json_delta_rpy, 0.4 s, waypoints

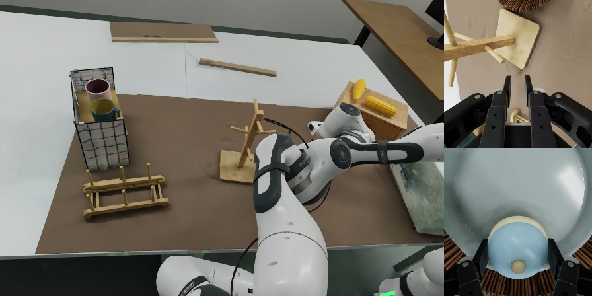R 488 -67 61, 6 9 -99, 79 -62 -1, 66. L 355 166 231, 54 13 -83, -81 -18 -55, 21. Camera -212 522 966, 64 -21 -74, -11 -98 18

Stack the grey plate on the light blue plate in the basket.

{"right": {"position": {"x": 4.2, "y": 4.5, "z": 1.0}, "rotation": {"roll": -0.7, "pitch": 0.4, "yaw": 0.0}, "grip": 0.30}, "left": {"position": {"x": -0.1, "y": 0.1, "z": 0.1}, "grip": 0.23}}
